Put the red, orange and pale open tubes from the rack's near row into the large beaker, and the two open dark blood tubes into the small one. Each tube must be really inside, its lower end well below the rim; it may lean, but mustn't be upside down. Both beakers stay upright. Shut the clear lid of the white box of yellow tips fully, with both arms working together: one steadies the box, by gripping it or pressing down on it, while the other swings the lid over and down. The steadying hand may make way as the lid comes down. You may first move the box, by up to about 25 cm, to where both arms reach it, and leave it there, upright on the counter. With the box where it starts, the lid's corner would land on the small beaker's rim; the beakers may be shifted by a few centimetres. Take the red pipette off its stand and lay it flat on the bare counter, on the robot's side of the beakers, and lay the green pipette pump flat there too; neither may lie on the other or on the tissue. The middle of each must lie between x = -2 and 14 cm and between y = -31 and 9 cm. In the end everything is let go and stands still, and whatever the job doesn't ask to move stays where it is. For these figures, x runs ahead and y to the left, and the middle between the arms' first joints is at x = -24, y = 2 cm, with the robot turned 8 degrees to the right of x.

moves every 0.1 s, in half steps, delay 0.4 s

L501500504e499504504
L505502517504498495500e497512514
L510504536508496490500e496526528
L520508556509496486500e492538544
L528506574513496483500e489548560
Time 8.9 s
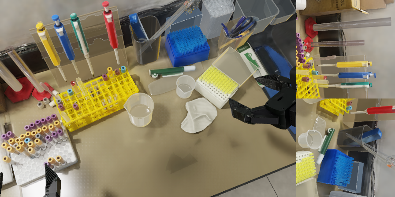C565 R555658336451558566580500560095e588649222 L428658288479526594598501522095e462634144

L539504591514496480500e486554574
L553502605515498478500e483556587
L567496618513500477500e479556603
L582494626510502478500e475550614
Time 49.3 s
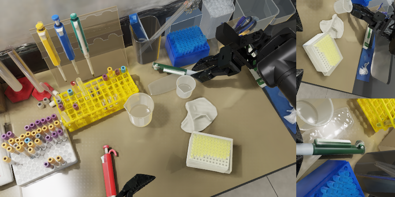C565 R536703372434574511523507597020e596628285 L509661272558556559571500430060e394616203

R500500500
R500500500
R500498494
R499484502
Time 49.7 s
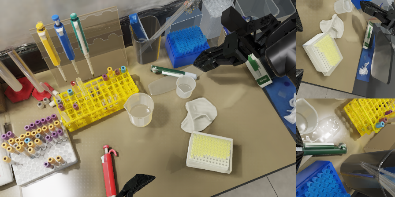C565 R536687372434574511523507597007e602626284 L509661272558556559571500430060e394616203

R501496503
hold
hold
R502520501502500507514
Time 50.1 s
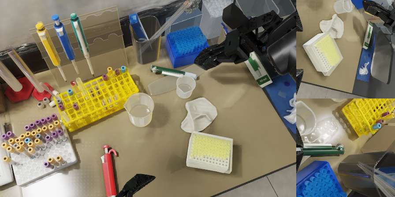C565 R536686371434574511523506597007e603625284 L509661272558556559571500430060e394616203

R503542503503498514514
R504564499503500514525
R503566499502500513518
R501540498501500509512
R496534499499502504505
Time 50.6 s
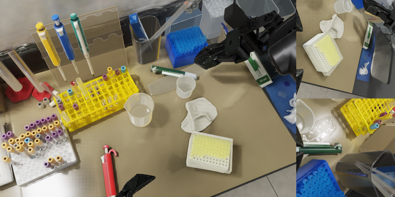C565 R536687372431571512522505597013e602626283 L509661272558556559571500430060e394616203

R490530503
R493528502
R490522503
R490520503
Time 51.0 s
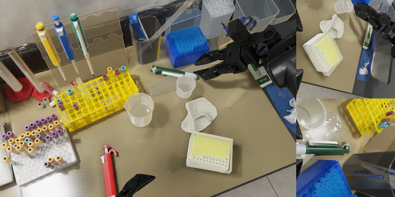C565 R537697372426566512521505598033e598629283 L509661272558556559571500430060e394616203

R489522500
R493516502
R495512502
R495510502
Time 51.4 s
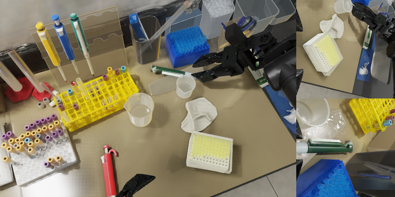C565 R536701373426566513522506598034e595630284 L509661272558556559571500430060e394616203

R493512502
R493512502
R496510501
R497510501
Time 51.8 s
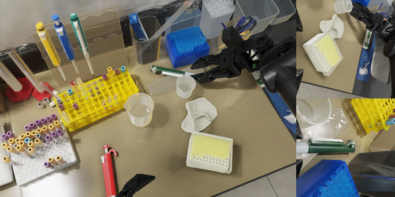C565 R534704373426566513522506597034e592631285 L509661272558556559571500430060e394616203

R500506500
hold
R498502499502500501473
R497502501502500501473
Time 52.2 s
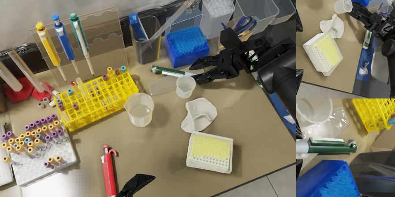C565 R534706373425565513522506597034e591631285 L509661272558556559571500430060e394616203

R500504500500500500479
R500502500500500500487
R501502498500500500487
R501500498500500500487
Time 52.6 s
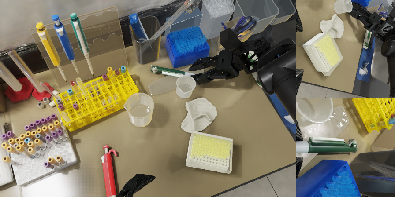C565 R533707373425565513521505598028e590631286 L509661272558556559571500430060e394616203

R500502500
hold
hold
hold
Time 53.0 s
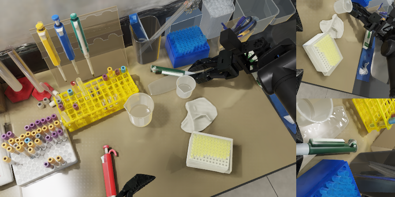C565 R533707373425565513521505598021e590631286 L509661272558556559571500430060e394616203

hold
hold
R500498500
R502494501
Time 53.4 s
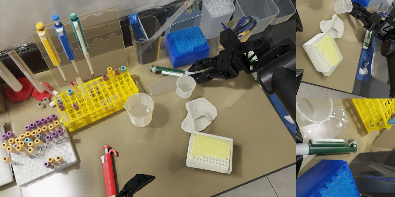C565 R533707373425565513521505598021e590631286 L509661272558556559571500430060e394616203

R502492501
R501490503
R501480503
R499468502
R499474502
R500488500
R500496500
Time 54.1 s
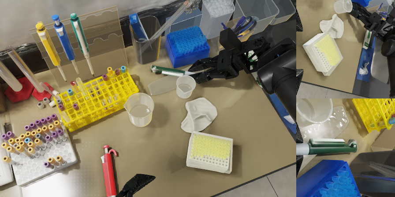C565 R533706373426566513522505597021e591631285 L509661272558556559571500430060e394616203

R499494502
R499494502
R499494502
R499496502
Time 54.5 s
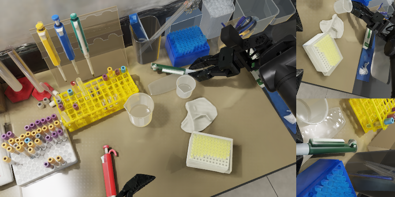C565 R533703373426566513522505597021e593631285 L509661272558556559571500430060e394616203

hold
hold
hold
hold
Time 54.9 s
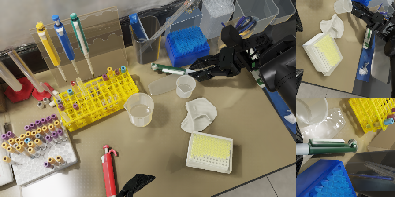C565 R534703373426565513522505597021e593631284 L509661272558556559571500430060e394616203

R500472500
R500446500
R502426501
R503424497
R500422489501494498490
R495422483501490498490
R486446463501480498490
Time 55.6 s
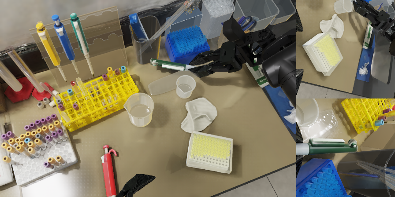C565 R533695374425565513522505597021e596630284 L509661272558556559571500430060e394616203

R478468445502472501490
R473492435500468500490
R472504430499466497490
R472508430499466497490
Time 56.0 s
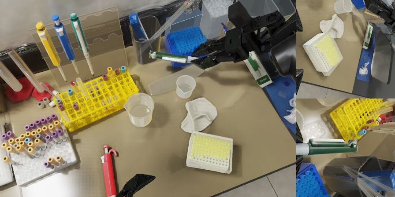C565 R532682372425565510518506598021e602627283 L509661272558556559571500430060e394616203

R471504434500466500490
R471504434500466500490
R469504433501466498490
R467502433501466498490
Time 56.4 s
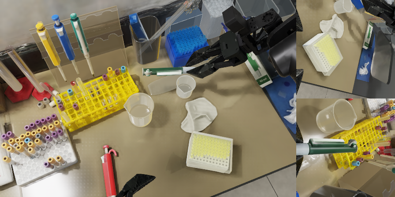C565 R527677359424565494497506600021e603626282 L509661272558556559571500430060e394616203

R467502433500466500490
R469502433500466500490
R469504433500466500490
R467506433500466500490
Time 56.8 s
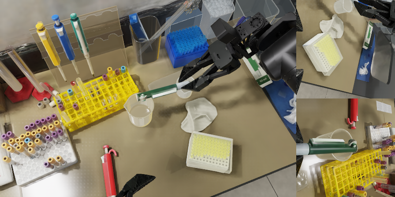C565 R521678344429566474470505595021e602626283 L509661272558556559571500430060e394616203

R467510433500466500490e487492517
R472528443500470500490e485492518
R482548457501476498490
R489564477501488498490
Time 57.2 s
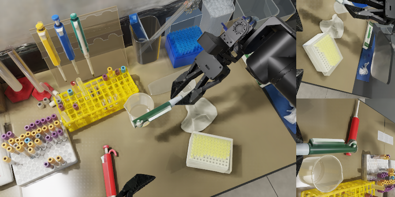C565 R516678331437566458448505585021e599627284 L509661272558556559571500430060e394616203

R492572486
R498576495
R498576495e467508509
R497566497e468504512
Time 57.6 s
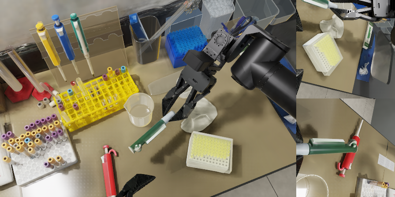C565 R511684320446566447433505574021e595627287 L509661272558556559571500430060e394616203

R500554500
R497542501
R497536497
R496520499
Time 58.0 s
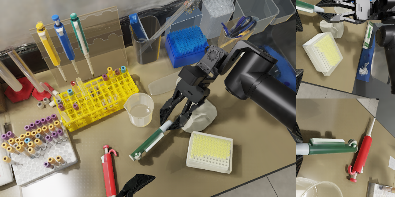C565 R511698319447566446432504573021e589630287 L509661272558556559571500430060e394616203

R498508499
R498502499500500500520
R498504499498500499520
R498504499498500499517
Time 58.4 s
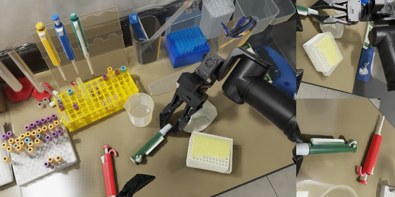C565 R511706319447566446432505573021e585631288 L509661272558556559571500430060e394616203

R499502497500500500507
R501480498e522488504
R503460499e537480505
R506442500
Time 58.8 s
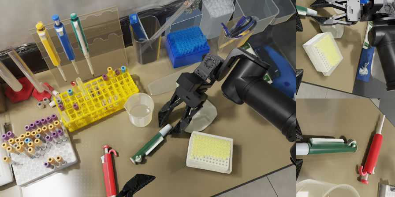C565 R511706320447565446432505573035e584631288 L509661272558556559571500430060e394616203

R503430503
R502418501500498500489
R504410501500498500489
R503422503502500501487
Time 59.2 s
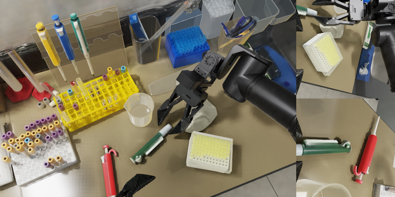C565 R510701319447565446432505573039e588629288 L509661272558556559571500430060e394616203

R502436505502500501492
R503466503500500500495
R501486504e506486507
Re504490506
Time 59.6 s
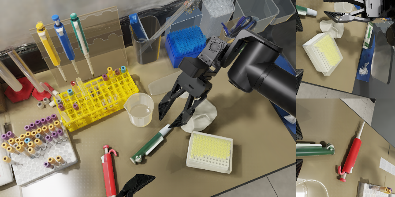C565 R510685319447565445432506573030e596624289 L509661272558556559571500430060e394616203

R503500503
hold
hold
hold
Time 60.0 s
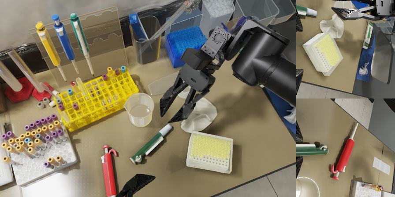C565 R511679319447565445432506573025e599621290 L509661272558556559571500430060e394616203

R494502504500502500500e497500501
R477502511501508498500e492502504
R456502516501514498500e485504507
R437500522501518498500e475506510
R424500527501524496500e468508512
R415500533503528492500e461508513
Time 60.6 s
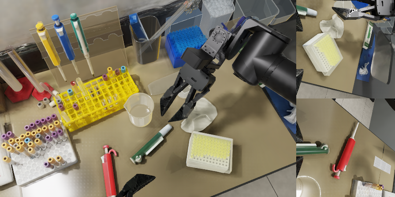C565 R510679320446565447433506574024e598621290 L509661272558556559571500430060e394616203

R412500536503530492500e456506516
R412498538505530491500e451506516
R420498539508532490500e451504516
R427496537510530489500e452502514
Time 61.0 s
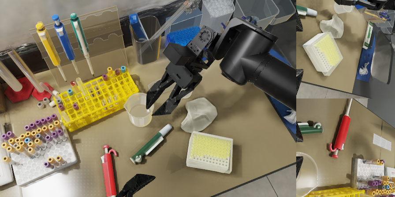C565 R498680326441568457447507584024e594622292 L509661272558556559571500430060e394616203

R441496534509528488500e453500513
R448494530510526489500e455500511
R460492528510522489500e460498511
R469492521508518490500e465498508
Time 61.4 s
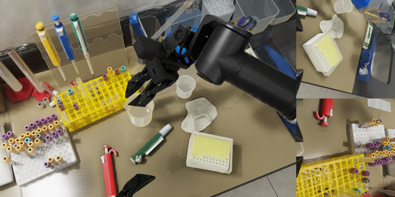C565 R482681335437574475469507595024e585623295 L509661272558556559571500430060e394616203

R479492516507514494500e475498506
R487494506505508498500e486500503
R494496500e495500502
hold
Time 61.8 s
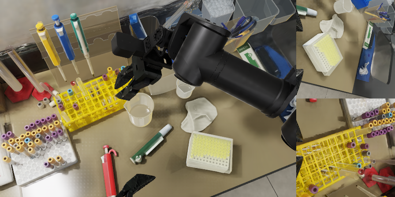C565 R474681342441580491488502599024e577623297 L509661272558556559571500430060e394616203

hold
hold
hold
hold
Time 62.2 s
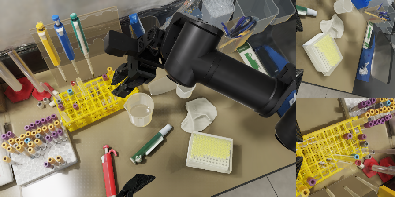C565 R472680344442582497494499600024e574623297 L509661272558556559571500430060e394616203

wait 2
R501522498
R500542494
R503550491
R505542493
R503534499
R503532499
R503522499
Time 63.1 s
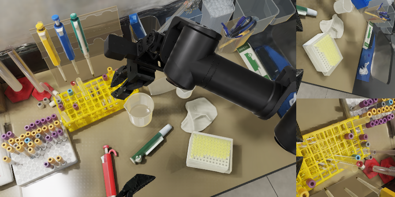C565 R471684344442581497493499600024e574624296 L509661272558556559571500430060e394616203

R503510499
R502504501501500498483
R502504501501500498483
R503502499500500500488
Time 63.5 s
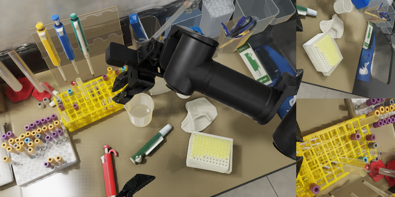C565 R471690343442581497493499600024e574626295 L509661272558556559571500430060e394616203

hold
hold
hold
R500484500500500500504
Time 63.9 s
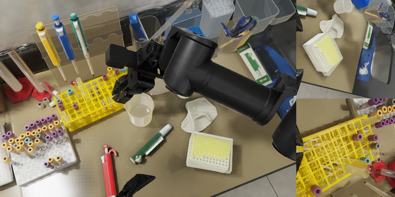C565 R472691343443582497493499600011e574626295 L509661272558556559571500430060e394616203

R500466500
R500446500
R497434501
R497420501
R497410503
R498420506
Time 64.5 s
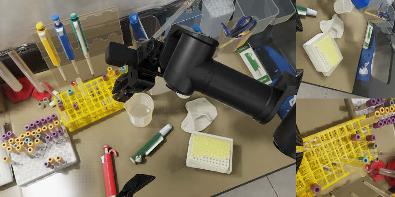C565 R472687343443582497494499600011e574625296 L509661272558556559571500430060e394616203

R498434506
R499464502
R497484501
hold
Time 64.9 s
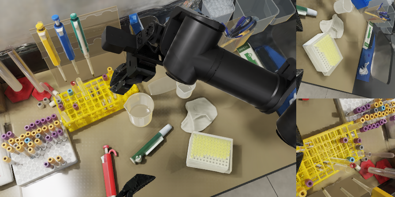C565 R472673342443582496493500600011e575621299 L509661272558556559571500430060e394616203

hold
hold
R519500490e519504494
R557500466e561512480
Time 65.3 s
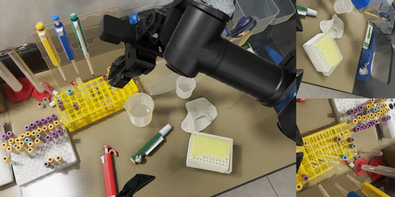C565 R472667343443582497493499600011e576618300 L509661272558556559571500430060e394616203

R591502444e593516466
R583506449e583512466
R543508475e543504482
R513506494
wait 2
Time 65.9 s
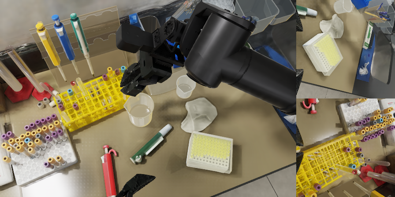C565 R483666336442582497493499600011e585620297 L509661272558556559571500430060e394616203

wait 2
R498524499
R498548499
R503570499
R501576496
R502574494
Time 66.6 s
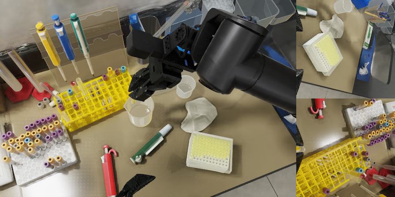C565 R486667334442582497493499600011e590621295 L509661272558556559571500430060e394616203

R502570494
R501560496
R501550496
R501528498498500499514
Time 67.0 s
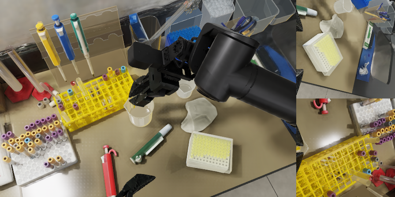C565 R486678334442582497493498600011e590624292 L509661272558556559571500430060e394616203

R501512498498500499510
R500502500500500500508
hold
R499484497
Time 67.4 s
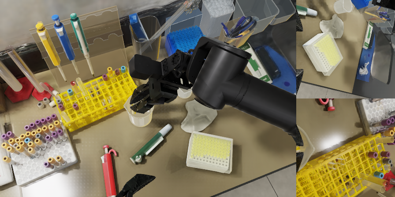C565 R486689334442582497493499600012e590627289 L509661272558556559571500430060e394616203

R500464500
R499448502
R500442506
R499462504
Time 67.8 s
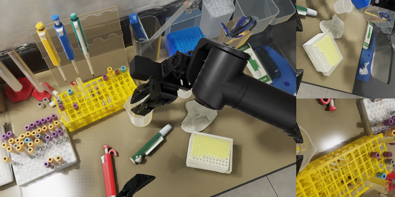C565 R486689334443582497493499600020e590627289 L509661272558556559571500430060e394616203

R499482504
hold
hold
hold
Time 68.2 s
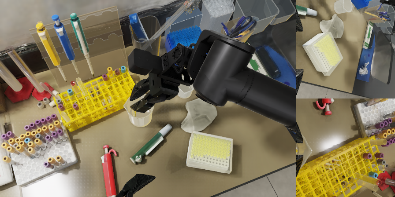C565 R486681333443582496493500600020e590625291 L509661272558556559571500430060e394616203

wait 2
R479500510
R460502517
R442502519
R437500520
R435502521
R435504521
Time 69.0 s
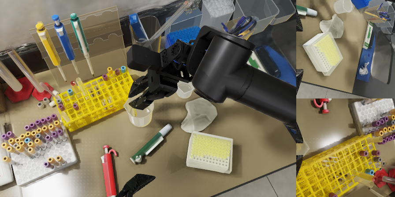C565 R484680335443582497494499600020e588625292 L509661272558556559571500430060e394616203

R452522514
R469538508
R489544502
R497540497
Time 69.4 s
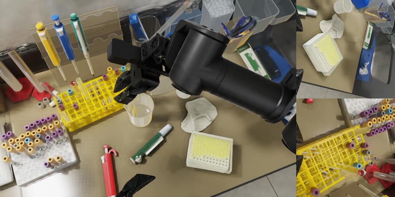C565 R473681339443582497494499600020e577625295 L509661272558556559571500430060e394616203

R499536497
R501534498
R499522497
R501512498
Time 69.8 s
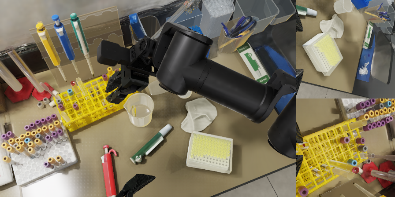C565 R467686341442581497493499600020e571626296 L509661272558556559571500430060e394616203

R499506497500500500487
R501506498501500498487
R500506500501500498490
R498504499
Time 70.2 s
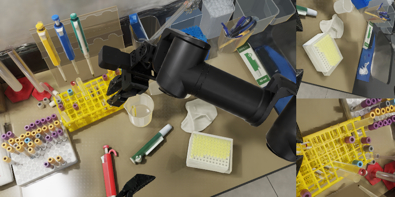C565 R467690341442582497493500600021e571627295 L509661272558556559571500430060e394616203

hold
hold
R503486499
R503468499
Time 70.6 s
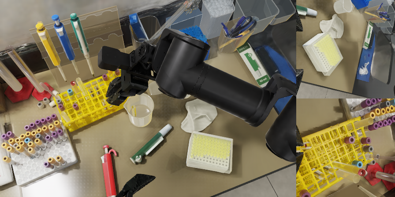C565 R467690341442582497493499600011e570627295 L509661272558556559571500430060e394616203

R498446499
R496430501
R496416501
R497406503501498503504
R496416505
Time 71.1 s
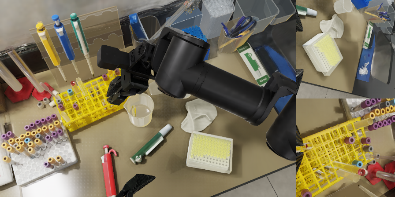C565 R468688341444583497494499600011e570626296 L509661272558556559571500430060e394616203

R495430507
R497460503
R497478503
R500492500
